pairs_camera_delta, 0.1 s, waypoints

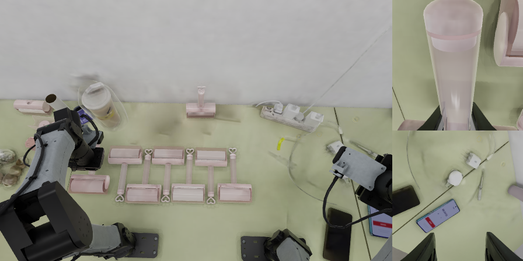R 386 104 496, 31 3 95, 44 -89 -12, 43. L -343 120 751, -10 48 87, 99 6 8, 20. Camera 811, 0 -39 -92

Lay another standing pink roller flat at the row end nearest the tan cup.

R: position x=+0 y=+0 z=+0 rotation rx=+0.0 ry=-0.1 rz=-0.1 grip=+1 | L: position x=+2 y=+15 z=-6 rotation rx=-3.8 ry=+1.3 rz=-0.4 grip=-20
